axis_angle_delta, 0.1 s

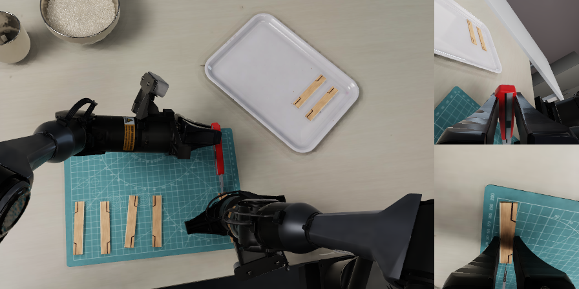R 150 -136 17, 23 1 -97, -10 99 -1, 14. L 273 -118 83, -8 -97 -22, -63 -13 77, 17. Camera -2 -1 850, 31 -15 -94, -16 -98 10

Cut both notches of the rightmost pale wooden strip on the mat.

right position: 0.1 -0.2 0.2; rotation: 0.00 0.18 -0.98 0.6; gripper: 0.0
left position: 0.8 0.3 0.4; rotation: 0.82 -0.57 0.00 0.9; gripper: 0.0
